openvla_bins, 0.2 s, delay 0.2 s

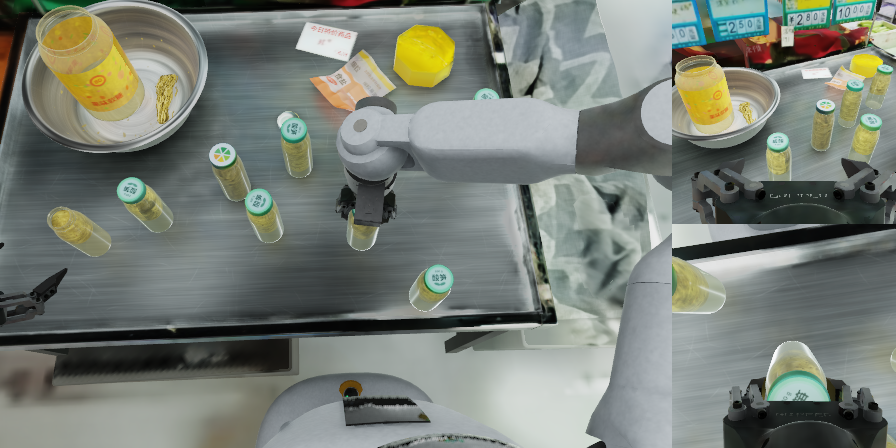R 54 -8 937, 0 34 94, -99 -11 4, 62. L -425 45 698, 28 -52 80, 93 34 -11, 102. Camera 1015, 0 -34 -94

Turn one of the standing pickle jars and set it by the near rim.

136 144 122 127 101 50 53 128 128 128 128 128 128 255
